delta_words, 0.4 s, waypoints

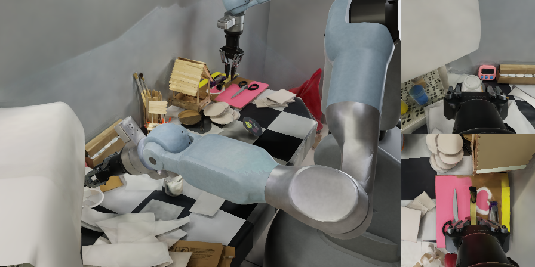R 115 662 1465, -3 100 -5, -84 0 55, 18. L -284 638 813, -74 56 37, 44 0 90, 53. Camera 713, 0 53 85, 100 0 0

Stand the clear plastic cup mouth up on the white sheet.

R left 7 down 29 away 3 tipnear 1 close 3 L right 4 up 5 near 1 tipaway 0 close 6
